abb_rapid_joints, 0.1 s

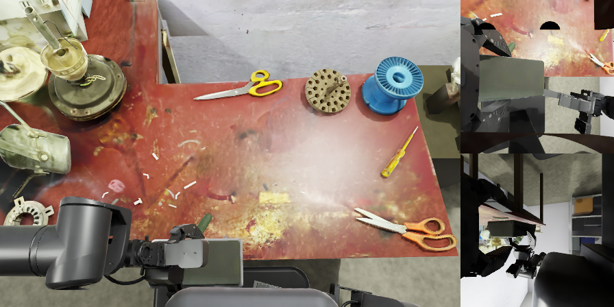R joints 48 -25 -6 -119 112 -60 -45, 104 -43 62, 24 97 -1, 0 1 100, 90. L joints -60 67 -83 -157 64 68 0, 156 75 50, 0 -42 -91, -100 0 0, 106. Camera 150 8 844, 33 0 -94, 0 -100 0
T_ROB_R: MoveAbsJ [47.6,-25.2,-6.4,-119.5,111.6,-60.4,-45.3], vmax, fine, tool0;
T_ROB_R: g_MoveTo 90.0;
T_ROB_L: MoveAbsJ [-60.1,67.3,-82.5,-157.3,63.9,67.8,0.2], vmax, fine, tool0;
T_ROB_L: g_MoveTo 105.6;

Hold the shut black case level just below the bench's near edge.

T_ROB_R: g_MoveTo 89.7;
T_ROB_L: MoveAbsJ [-59.7,69.2,-83.1,-158.9,62.9,66.9,0.0], vmax, fine, tool0;
T_ROB_L: g_MoveTo 88.3;
